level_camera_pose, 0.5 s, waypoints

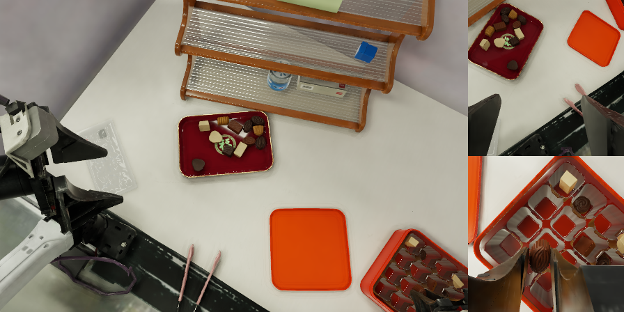R 383 661 -105, -4 63 78, 100 0 6, 22. L -193 442 96, 84 44 33, 46 -24 -86, 86. Camera 761, 0 96 27, 100 0 0
R596665224496563578600500506022 L452610274584544533546476414086

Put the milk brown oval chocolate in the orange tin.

R597664225492559581600500509016 L452610274584544532546476414086
